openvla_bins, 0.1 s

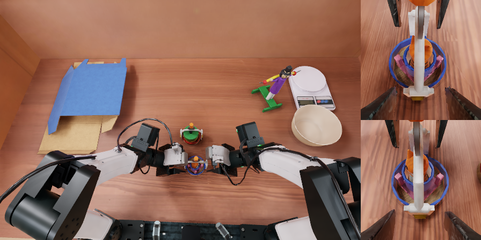R 107 159 713, -70 30 64, 3 -89 45, 49. L 7 162 712, 78 31 54, -4 89 -46, 49. Camera 752, -4 -44 -90

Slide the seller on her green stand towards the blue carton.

128 128 128 128 128 128 139 128 128 128 128 128 128 138
